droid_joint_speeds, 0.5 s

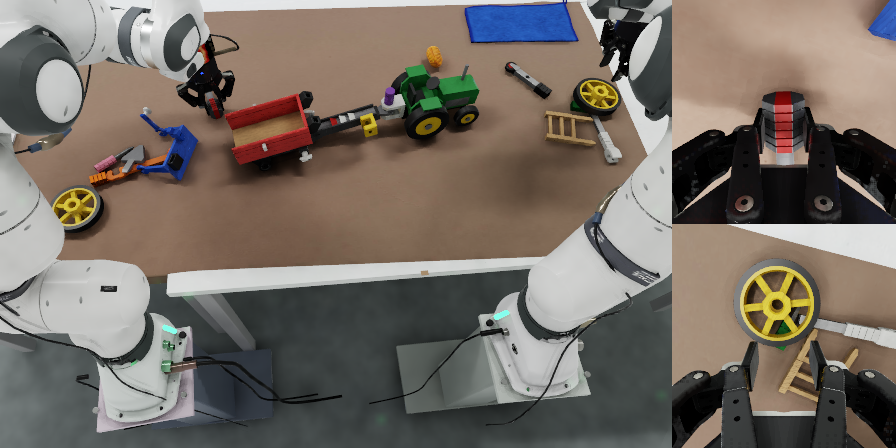R joints 20 5 -45 -122 -3 130 55, 516 -663 126, 1 -13 -99, -97 -23 2, 46. L joints -8 15 -13 -122 4 136 144, 547 274 19, -3 -2 -100, -31 95 -1, 33. Camera -235 17 914, 44 -3 -90, -6 -100 0

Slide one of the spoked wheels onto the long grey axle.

[-0.02, 0.03, 0.01, 0.00, 0.04, 0.05, -0.12, 0.46, 0.02, -0.16, 0.00, 0.06, -0.09, -0.23, -0.04, 1.00]
